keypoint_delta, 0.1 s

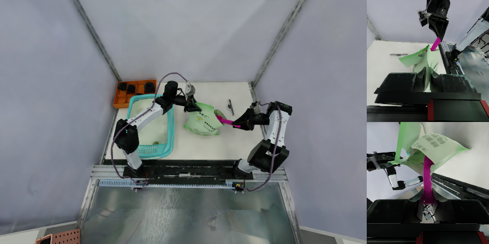R 265 711 379, -77 54 34, 47 84 -26, 20. L 74 686 471, 98 14 -14, -12 -14 -98, 10. Camera 970, -3 87 49, 100 3 0

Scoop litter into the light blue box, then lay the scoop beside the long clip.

R487461466526512531504478540 L496505503502504518498501499
